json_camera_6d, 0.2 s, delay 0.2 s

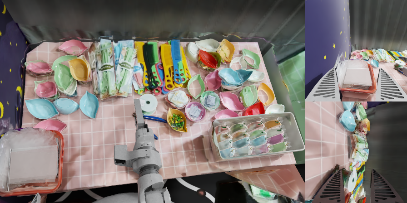R -55 34 911, -17 -71 68, 3 -70 -72, 82. L -344 241 611, -15 -72 68, 99 -8 13, 119. Camera 941, 10 -37 -92
{"right": {"position": [-0.055, 0.034, 0.911], "rotation": [-0.985, 0.102, -0.138, 0.029, -0.695, -0.718], "gripper": 0.082}, "left": {"position": [-0.344, 0.241, 0.611], "rotation": [0.040, -0.694, -0.719, 0.988, -0.079, 0.130], "gripper": 0.119}}

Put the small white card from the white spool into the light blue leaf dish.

{"right": {"position": [-0.063, 0.008, 0.936], "rotation": [-0.985, 0.099, -0.140, 0.032, -0.697, -0.716], "gripper": 0.045}, "left": {"position": [-0.344, 0.241, 0.611], "rotation": [0.040, -0.694, -0.719, 0.988, -0.079, 0.130], "gripper": 0.119}}
